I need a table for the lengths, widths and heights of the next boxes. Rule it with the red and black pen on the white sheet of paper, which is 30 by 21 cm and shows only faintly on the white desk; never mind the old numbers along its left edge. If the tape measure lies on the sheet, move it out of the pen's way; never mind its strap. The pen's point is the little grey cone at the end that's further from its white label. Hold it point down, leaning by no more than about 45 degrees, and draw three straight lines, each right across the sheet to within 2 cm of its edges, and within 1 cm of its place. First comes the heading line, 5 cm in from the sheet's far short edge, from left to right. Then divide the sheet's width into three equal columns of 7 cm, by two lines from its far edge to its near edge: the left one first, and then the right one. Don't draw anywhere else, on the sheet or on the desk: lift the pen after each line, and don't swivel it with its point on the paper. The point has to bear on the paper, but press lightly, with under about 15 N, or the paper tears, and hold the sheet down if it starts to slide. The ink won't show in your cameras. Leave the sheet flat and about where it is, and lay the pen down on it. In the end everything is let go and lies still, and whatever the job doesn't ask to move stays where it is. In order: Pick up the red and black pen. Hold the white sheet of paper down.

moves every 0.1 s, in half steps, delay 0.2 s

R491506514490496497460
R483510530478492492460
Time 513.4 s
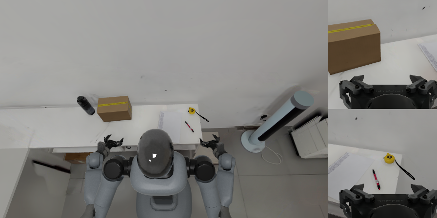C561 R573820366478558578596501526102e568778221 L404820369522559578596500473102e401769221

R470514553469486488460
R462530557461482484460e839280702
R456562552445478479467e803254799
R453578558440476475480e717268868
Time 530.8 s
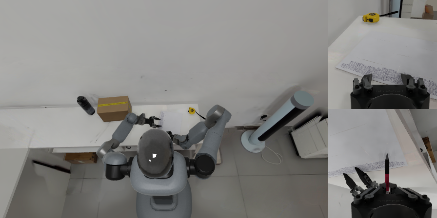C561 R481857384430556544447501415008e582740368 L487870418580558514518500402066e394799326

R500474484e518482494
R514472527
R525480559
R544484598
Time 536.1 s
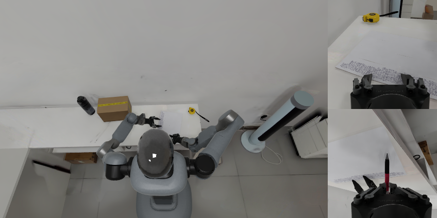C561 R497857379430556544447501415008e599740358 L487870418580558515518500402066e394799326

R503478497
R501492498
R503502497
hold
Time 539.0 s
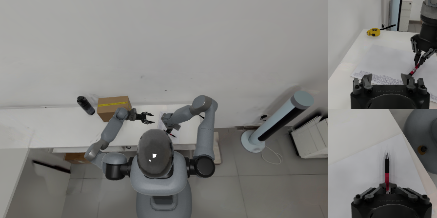C561 R505868388500600500446500416008e559722376 L473843415580558515518500402066e379791320

R497502500
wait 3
R498500499500500500532
R498500499500500500532
R500500500500500500526
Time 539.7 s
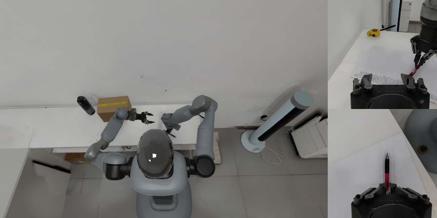C561 R504869388500600500447500415010e558722376 L473843415580558515518500402066e379791320

R500500500500500500508
hold
hold
hold
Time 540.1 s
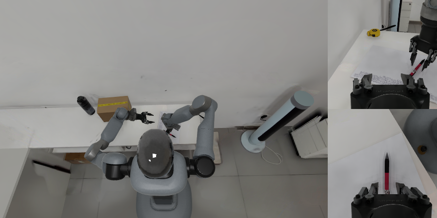C561 R504869388500600500447500415039e558722376 L473843415580558515518500402066e379791320

hold
R500490500
R500480500
R500456503
R500440503
R500416503
R500402500
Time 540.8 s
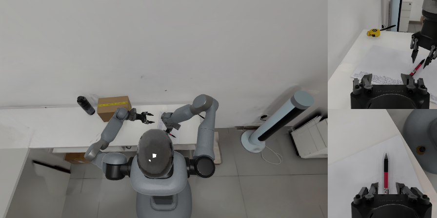C561 R504863388500600500447500416039e559718375 L473843415580558515518500402066e379791320

R499418504
R500444503
R501472498e495468491
R500488500e491480495
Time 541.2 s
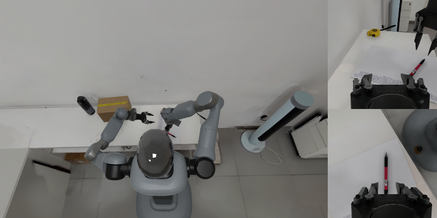C561 R504848389500600500447500415039e563707372 L473843415580558515518500402066e379791320

hold
hold
hold
hold
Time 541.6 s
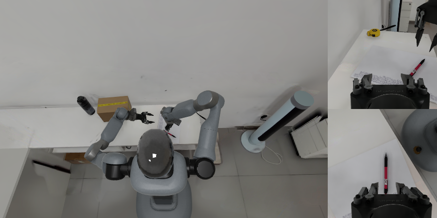C561 R504845388500600500447500415039e562703371 L473843415580558515518500402066e379791320

hold
hold
hold
hold
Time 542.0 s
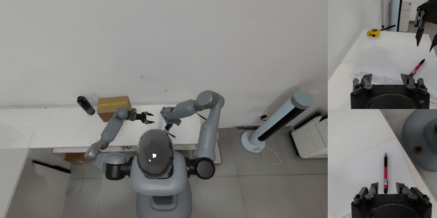C561 R504845388500600500447500415039e562703371 L473843415580558515518500402066e379791320

hold
hold
hold
hold
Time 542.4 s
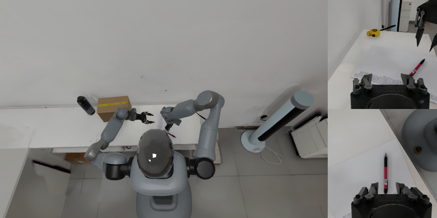C561 R504845388500600500447500415039e562703371 L473843415580558515518500402066e379791320

hold
hold
hold
hold
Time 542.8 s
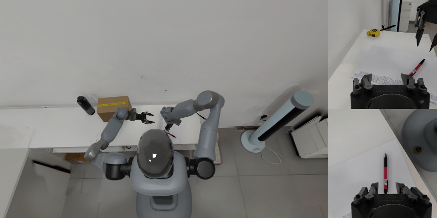C561 R504845388500600500447500415039e562703371 L473843415580558515518500402066e379791320

done
